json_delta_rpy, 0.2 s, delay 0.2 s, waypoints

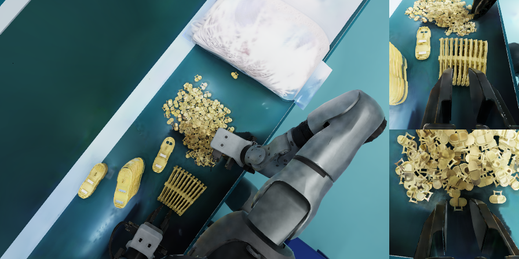R 103 -194 14, 45 8 -89, 17 -99 -1, 24. L 125 19 73, 10 -85 -51, -99 -11 0, 17. Camera 136 -108 759, 8 -10 -99, -78 -63 0

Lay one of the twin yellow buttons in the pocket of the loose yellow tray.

{"right": {"position": {"x": 0.7, "y": -1.0, "z": -1.5}, "rotation": {"roll": 0.0, "pitch": -0.4, "yaw": -0.3}, "grip": 0.16}, "left": {"position": {"x": 0.0, "y": -0.4, "z": 0.5}, "rotation": {"roll": 0.1, "pitch": 0.1, "yaw": 0.2}}}
